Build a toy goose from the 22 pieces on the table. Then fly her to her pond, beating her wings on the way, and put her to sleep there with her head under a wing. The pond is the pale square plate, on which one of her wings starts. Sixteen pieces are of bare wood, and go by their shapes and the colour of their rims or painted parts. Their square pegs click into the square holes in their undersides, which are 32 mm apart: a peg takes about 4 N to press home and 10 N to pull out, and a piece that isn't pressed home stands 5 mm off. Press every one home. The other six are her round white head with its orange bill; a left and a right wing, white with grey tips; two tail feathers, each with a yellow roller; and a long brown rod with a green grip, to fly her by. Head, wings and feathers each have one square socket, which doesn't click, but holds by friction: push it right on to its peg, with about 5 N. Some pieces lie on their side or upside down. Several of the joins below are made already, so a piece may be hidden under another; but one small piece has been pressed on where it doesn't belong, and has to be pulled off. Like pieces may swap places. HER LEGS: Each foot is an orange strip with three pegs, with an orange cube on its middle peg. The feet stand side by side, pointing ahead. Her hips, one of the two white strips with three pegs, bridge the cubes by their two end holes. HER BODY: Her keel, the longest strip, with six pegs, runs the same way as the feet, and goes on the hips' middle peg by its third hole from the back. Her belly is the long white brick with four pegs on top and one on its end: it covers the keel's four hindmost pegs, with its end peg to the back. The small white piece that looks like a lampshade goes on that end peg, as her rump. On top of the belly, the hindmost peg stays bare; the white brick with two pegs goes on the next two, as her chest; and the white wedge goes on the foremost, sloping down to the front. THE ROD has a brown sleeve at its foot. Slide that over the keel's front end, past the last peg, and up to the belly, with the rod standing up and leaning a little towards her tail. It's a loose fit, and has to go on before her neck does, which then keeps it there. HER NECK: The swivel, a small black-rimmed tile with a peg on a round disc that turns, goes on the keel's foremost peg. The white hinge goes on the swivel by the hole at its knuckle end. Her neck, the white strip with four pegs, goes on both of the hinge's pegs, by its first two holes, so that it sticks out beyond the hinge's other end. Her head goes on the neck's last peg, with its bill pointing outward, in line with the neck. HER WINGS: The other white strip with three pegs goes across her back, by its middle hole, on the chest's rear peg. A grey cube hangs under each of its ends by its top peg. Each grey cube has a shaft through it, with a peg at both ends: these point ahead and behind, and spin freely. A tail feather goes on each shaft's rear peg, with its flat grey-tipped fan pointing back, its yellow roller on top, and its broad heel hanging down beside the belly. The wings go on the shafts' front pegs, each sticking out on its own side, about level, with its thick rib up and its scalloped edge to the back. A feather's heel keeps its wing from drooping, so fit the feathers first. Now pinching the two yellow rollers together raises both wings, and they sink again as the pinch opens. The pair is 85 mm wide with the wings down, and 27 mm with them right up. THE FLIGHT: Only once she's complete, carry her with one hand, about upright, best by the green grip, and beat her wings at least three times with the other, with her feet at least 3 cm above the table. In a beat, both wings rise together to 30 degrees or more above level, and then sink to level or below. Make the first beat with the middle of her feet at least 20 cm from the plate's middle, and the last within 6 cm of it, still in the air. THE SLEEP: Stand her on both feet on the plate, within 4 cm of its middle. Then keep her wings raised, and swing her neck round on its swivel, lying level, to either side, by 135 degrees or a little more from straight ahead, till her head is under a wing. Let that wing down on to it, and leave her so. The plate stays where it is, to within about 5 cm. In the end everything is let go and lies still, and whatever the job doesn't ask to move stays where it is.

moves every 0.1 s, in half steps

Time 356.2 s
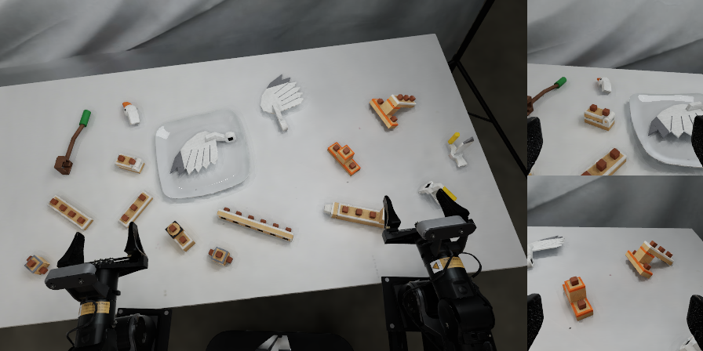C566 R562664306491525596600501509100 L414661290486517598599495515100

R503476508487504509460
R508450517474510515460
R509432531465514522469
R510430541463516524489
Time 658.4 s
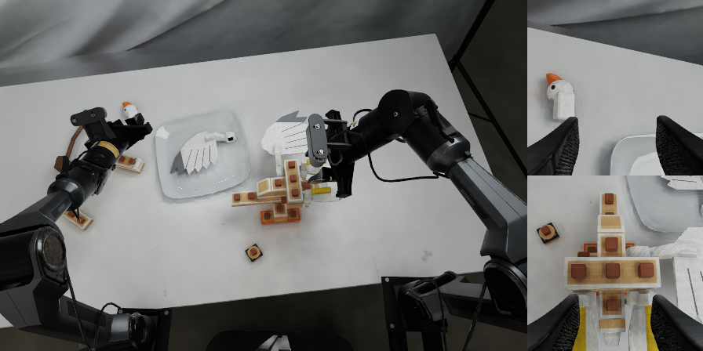C566 R514655316447585503498495600049 L410675363506548587597476507051

L550480523520542516500
L554484520519544514500
L557488516517544512500
L557492510515544512500
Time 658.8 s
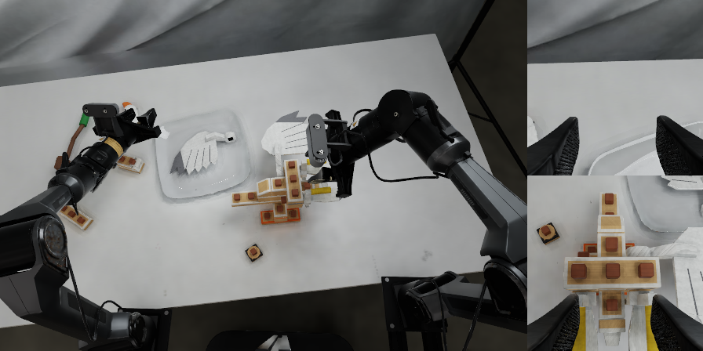C566 R514655316447585503498495600049 L418673366525541588597484480051

L558498504513546509500
L558502500511546509500
L559508494509546507500
L557514490509546507500
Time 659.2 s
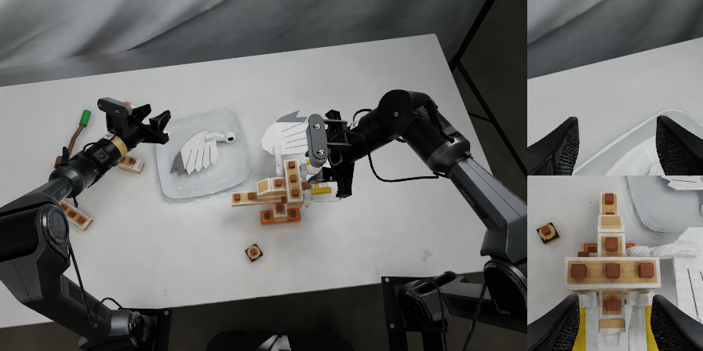C566 R514655316447585503498495600049 L428674367545537581589491455051

L554520488506548505500
L550526485506548505500
L546534483502548502500
L542542480500548502500
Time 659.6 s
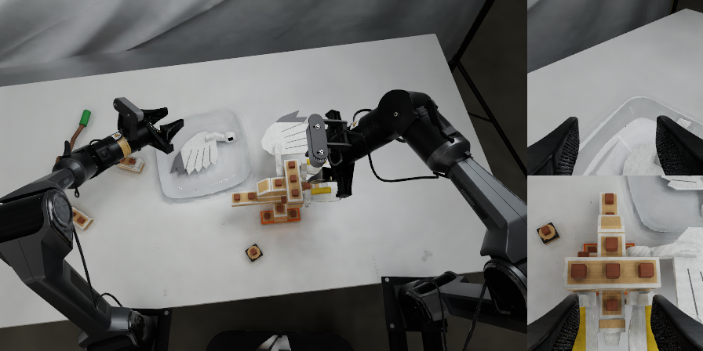C566 R514655316447585503498495600049 L436678365565536567573494432051

L535544478498544500500
L527540475498538500500
L520534478498530500500
L514520485498520500500
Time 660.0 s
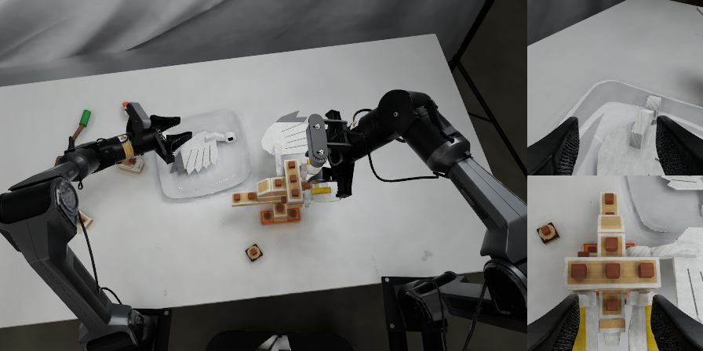C566 R514655316447585503498495600049 L440685362578537551557494418051

L509516489498516500500
L507514489498512500500
L507514489498512498500
L507514489498510498500
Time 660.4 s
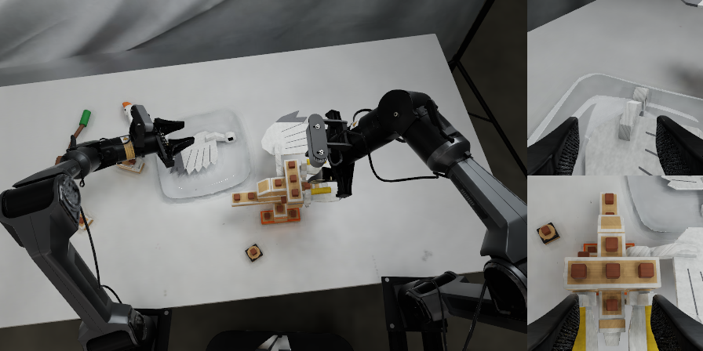C566 R514655316447585503498495600049 L441688361581538544550493414051

L507512491498510500500
L505512490498512500500
L505512492500510500500
L505506494
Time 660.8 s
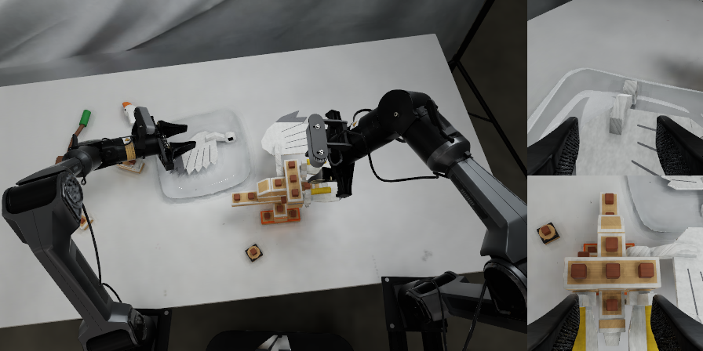C566 R514655316447585503498495600049 L442690359584538539545492411051

hold
hold
hold
R486512500496498496480 L519510508504502504486
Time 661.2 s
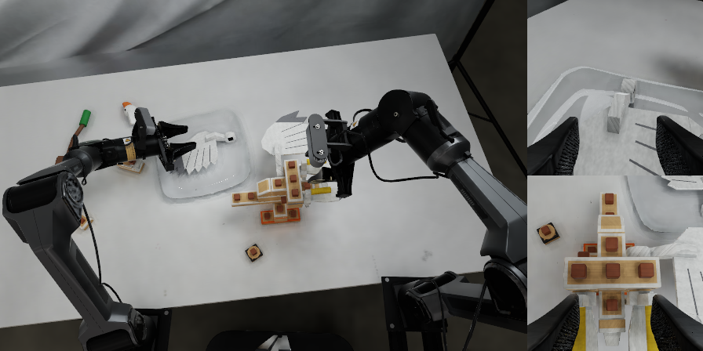C566 R514655316447585503498495600045 L443690359584538538544492411048

R472524499493494491480 L537520516505506509486
R474524501495496491489 L533520516505504509492
R475528503497498494500 L536522518503502508500
R479528506498500496500 L532520520503500506500
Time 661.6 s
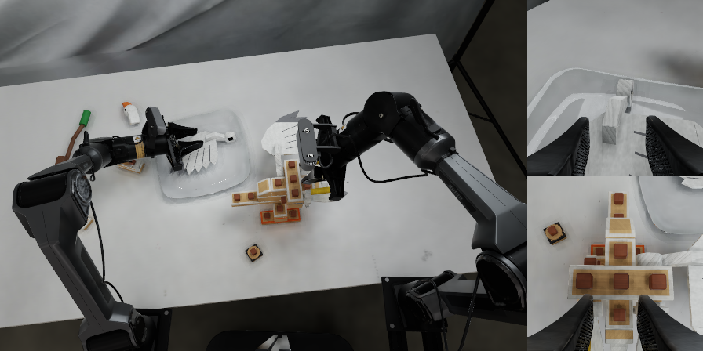C566 R510659314450587499495499600030 L448693360584540535541495409037

R477530506498500496500 L532520524504498504500
R483526508 L522514518
R485526506 L518512518
R489524507 L516510516
